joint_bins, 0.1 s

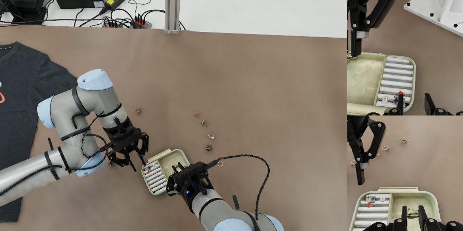R joints 10 -67 101 -48 59 47, 358 -57 98, 62 35 -71, 49 -87 -1, 18. L joints -38 -131 -75 -110 -152 76, 367 69 85, -54 -35 -76, -58 81 4, 31. Camera 211 -28 844, 40 -1 -92, 3 -100 3

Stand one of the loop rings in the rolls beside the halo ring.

128 129 127 128 128 128 1 129 132 119 131 138 128 90
